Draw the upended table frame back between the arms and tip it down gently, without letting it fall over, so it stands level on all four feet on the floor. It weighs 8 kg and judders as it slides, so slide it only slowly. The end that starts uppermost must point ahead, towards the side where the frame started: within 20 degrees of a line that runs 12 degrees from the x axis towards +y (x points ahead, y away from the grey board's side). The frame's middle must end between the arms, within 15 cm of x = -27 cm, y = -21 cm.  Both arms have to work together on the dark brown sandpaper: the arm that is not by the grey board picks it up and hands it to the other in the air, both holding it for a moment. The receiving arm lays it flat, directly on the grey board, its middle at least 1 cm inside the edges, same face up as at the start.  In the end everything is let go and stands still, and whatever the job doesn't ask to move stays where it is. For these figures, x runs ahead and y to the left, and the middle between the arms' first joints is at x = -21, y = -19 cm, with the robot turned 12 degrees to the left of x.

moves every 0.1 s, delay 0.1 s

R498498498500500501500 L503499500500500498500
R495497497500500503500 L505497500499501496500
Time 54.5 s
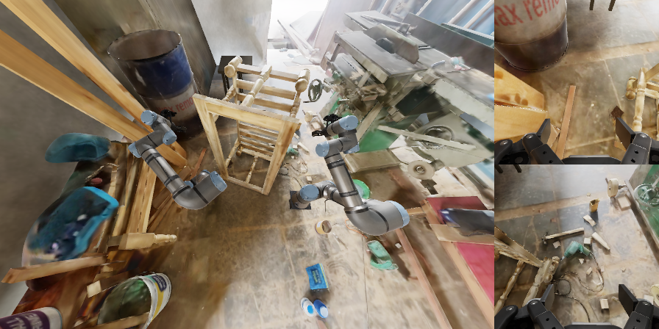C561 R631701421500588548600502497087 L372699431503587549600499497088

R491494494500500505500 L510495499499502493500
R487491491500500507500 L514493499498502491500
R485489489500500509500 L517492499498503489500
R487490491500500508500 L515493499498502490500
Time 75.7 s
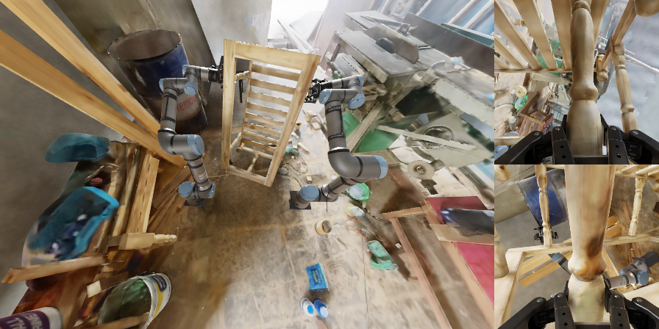C561 R580638452403526504521586454044 L481636492598519507515407535043

R508499517 L507496515
R507499515 L507496514
R507500514498501501490 L506496513
R507500514 L506496512499500501490
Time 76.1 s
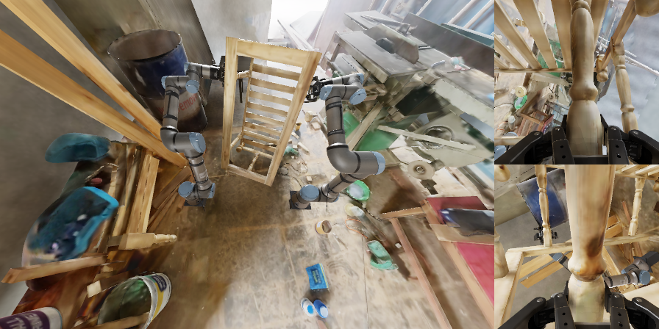C561 R582638456403525503521586453044 L483636496598520507516408536043

R507500514 L506496512
R507500514498500501490 L506496512499500501490
R506500512 L505497510
R506500511 L505497509
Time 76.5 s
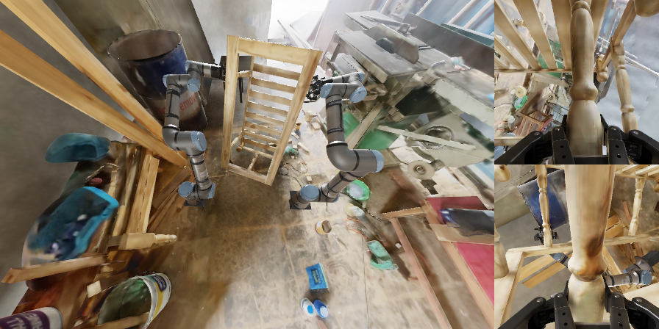C561 R583637459403524503520585451044 L484635500598521507517409538043

R505500510 L504497508499500500490
R505500510 L504497507
R505500509 L504497507
R504500508499501500490 L504497506
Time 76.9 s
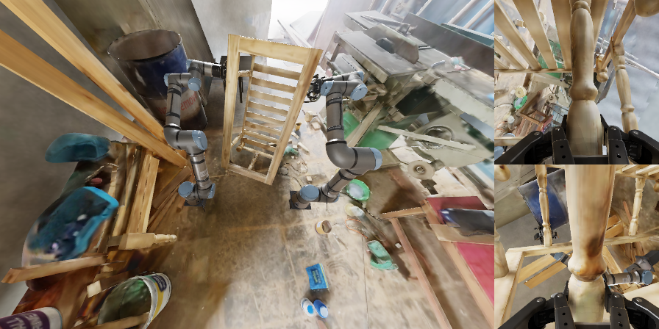C561 R584637461403524502520585451044 L485635502598521506517409539043

R504500508 L504497505499500500490
R504500507 L503497505
R504500507 L503497504
R504500506 L503497504
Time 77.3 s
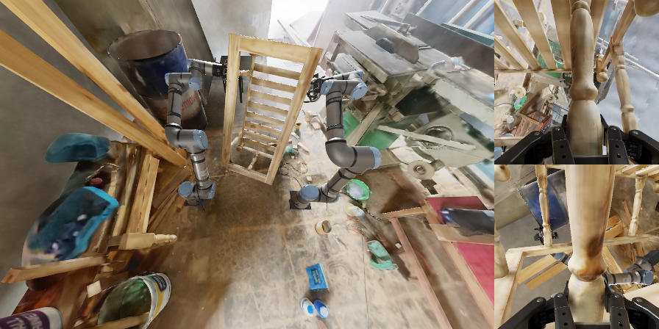C561 R584637463403524503519584450044 L486635504598521506517410539043

R504500505499500501490 L503497503
R503500505 L503497503
R503500505 L502497503
R503500505 L502497503500500501490
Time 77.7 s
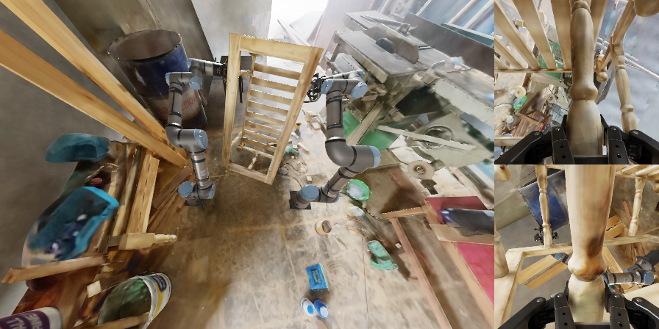C561 R585637464403524503519584450044 L486635505598521506517410540043

R503500505 L502497503
R503500505 L502497502
R503500505 L502497502
R503500505 L502497502
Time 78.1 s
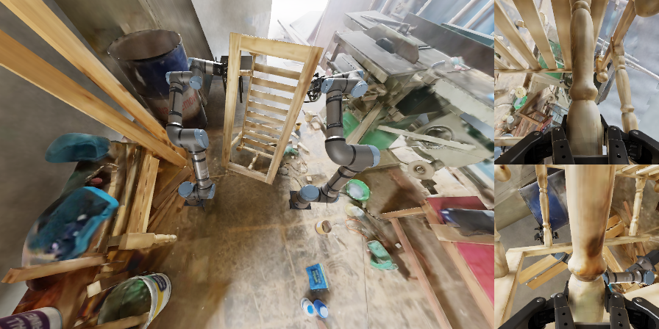C561 R585637465403523502519584449044 L487635506597522506518410540043

R503500505 L502497502
R503501504 L502497502
R503501504 L502497501
R503501503 L502497500
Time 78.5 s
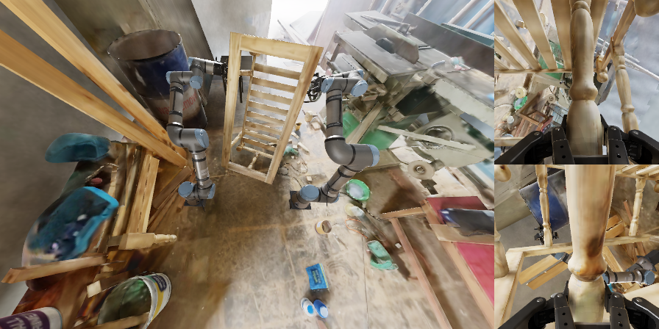C561 R586637466403523502519584449044 L487635507597522506518410540043

R502501502 L501497500
R502501502 L501497499
R502501501 L501497499
R502500501 L501497499
R502500501 L501497499
R502500501 L501497499
R502501501 L501497499
L501497499
L501497498
L500497498
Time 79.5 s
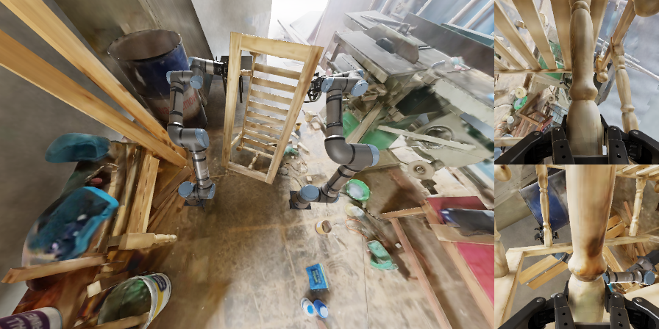C561 R586637466403523502519584449044 L487635507597522506518410540043

L500497498
R501500501 L500497498
L500497498
L500497498
L500496498
R501499501 L500496498
R501498500 L500495498
R501498500 L500494498
R501497500 L500494498
R500496500 L500493498
R500496500 L500492498
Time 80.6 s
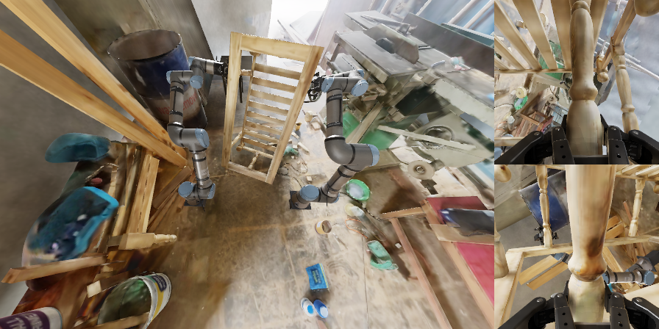C561 R586637466403523502519584449044 L487635507597523506518410540043

R500495500 L500492497
R500494500 L500491497
R500494500 L500491497
R500493500 L500490497
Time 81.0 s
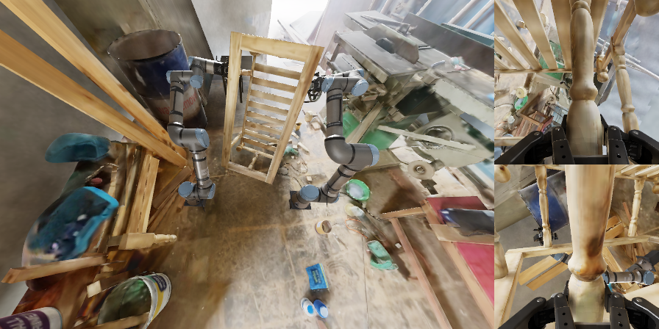C561 R586637466403524502519584449044 L487635507597523506519410541043

R499492499 L500490497
R499491499 L500491497
R499491499 L500491497
R499490499 L500492497
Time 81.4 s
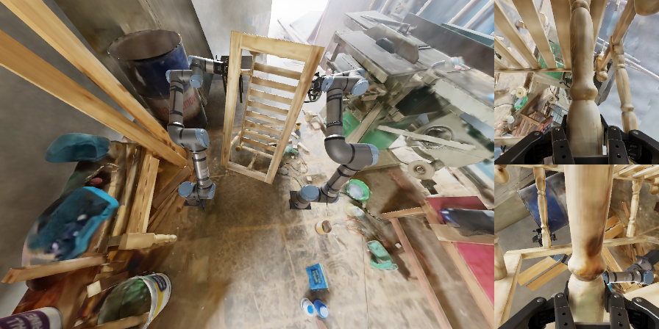C561 R586637467403524502519583448044 L487634507597523506519410540043

R499489498 L500492498
R499489498 L500492497
R499489498 L500492497
R499489498 L500492497499500499490
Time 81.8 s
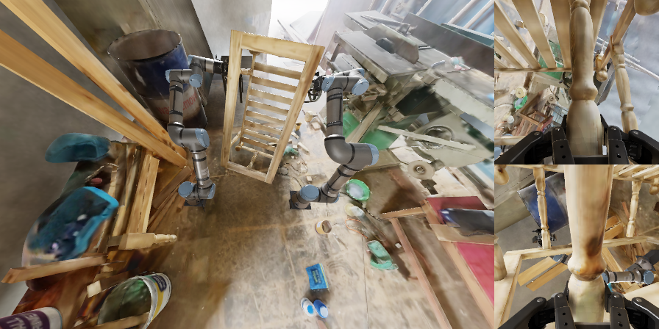C561 R586637467403524502520583448044 L487633506597523506518410540043

R499489498 L500492497
R499488498 L501492497
R499488497501500501490 L501491496
R499487497 L501491496
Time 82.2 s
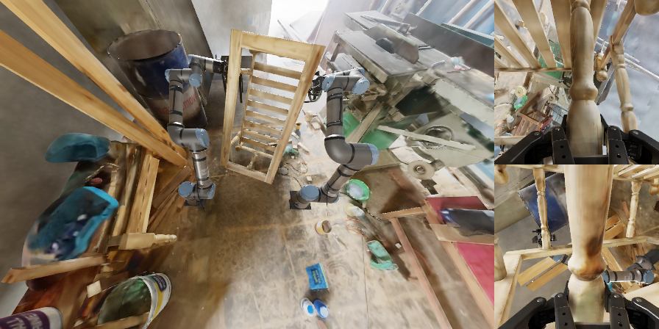C561 R586636466403524502520583448044 L487632506597523506518411541043

R500487497 L501490496
R500487497 L501490495
R500486497 L501489495
R500486497 L501489494
